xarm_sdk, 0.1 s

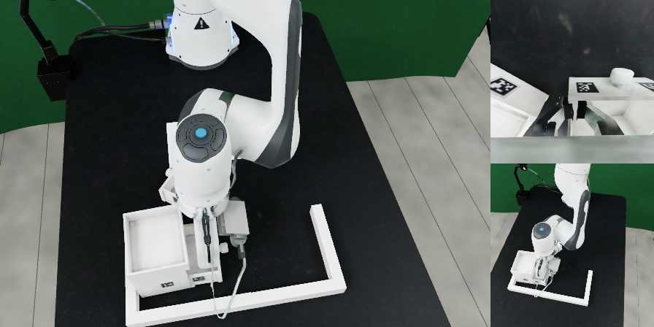R 495 -65 41, -2 -6 -100, 100 -4 -2, 5. Camera 853 -56 776, -54 11 -83, 19 98 0
arm.set_servo_cartesian([494.5, -64.5, 40.9, -178.8, 3.2, 87.9])
arm.set_gripper_position(49)

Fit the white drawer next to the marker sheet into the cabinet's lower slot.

arm.set_servo_cartesian([513.3, -70.1, 39.9, -180.1, 4.5, 88.3])
arm.set_gripper_position(0)
